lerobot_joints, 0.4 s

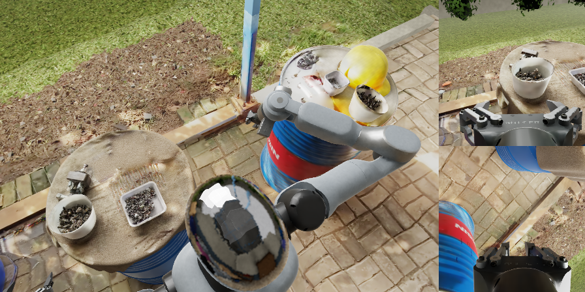R joints -128 2 93 124 -18 5 -70, 410 -399 125, 43 -3 -90, 72 62 32, 27. L joints 142 -53 -114 -121 -52 36 51, 297 481 193, 77 -26 -59, -33 -94 -1, 102. Camera -81 80 1117, 42 -28 -87, -55 -83 0
{"right_j1.pos": -128.5, "right_j2.pos": 2.5, "right_j3.pos": 92.7, "right_j4.pos": 123.9, "right_j5.pos": -18.3, "right_j6.pos": 5.4, "right_j7.pos": -70.3, "right_grip.pos": 27, "left_j1.pos": 142.2, "left_j2.pos": -53.4, "left_j3.pos": -114.2, "left_j4.pos": -120.7, "left_j5.pos": -51.9, "left_j6.pos": 35.5, "left_j7.pos": 51.2, "left_grip.pos": 100}

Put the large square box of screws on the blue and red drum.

{"right_j1.pos": -130.2, "right_j2.pos": -8.9, "right_j3.pos": 91.9, "right_j4.pos": 132.7, "right_j5.pos": -15.3, "right_j6.pos": 0.0, "right_j7.pos": -63.8, "right_grip.pos": 27, "left_j1.pos": 142.2, "left_j2.pos": -53.4, "left_j3.pos": -114.2, "left_j4.pos": -120.7, "left_j5.pos": -51.9, "left_j6.pos": 35.5, "left_j7.pos": 51.2, "left_grip.pos": 100}
